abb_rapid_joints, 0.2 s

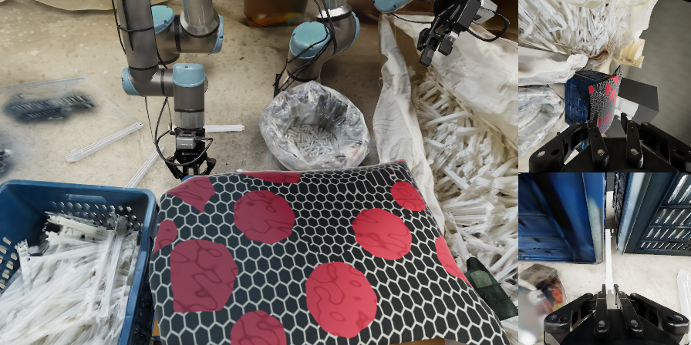R joints 98 -72 142 -196 -91 -178, 479 -41 39, 58 6 -81, 10 -99 0, 18. L joints 139 -114 129 -151 -149 -249, 318 462 423, 89 -29 -36, 42 22 88, 49. Camera 924 147 842, -55 -1 -84, -11 99 6
T_ROB_R: MoveAbsJ [98.1,-72.1,142.1,-195.7,-91.3,-178.0], vmax, fine, tool0;
T_ROB_R: g_MoveTo 18.3;
T_ROB_L: MoveAbsJ [138.8,-113.7,129.0,-150.7,-149.0,-249.4], vmax, fine, tool0;
T_ROB_L: g_MoveTo 48.9;

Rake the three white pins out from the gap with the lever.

T_ROB_R: MoveAbsJ [98.4,-72.0,144.6,-198.1,-91.5,-177.7], vmax, fine, tool0;
T_ROB_R: g_MoveTo 0.0;
T_ROB_L: g_MoveTo 48.6;
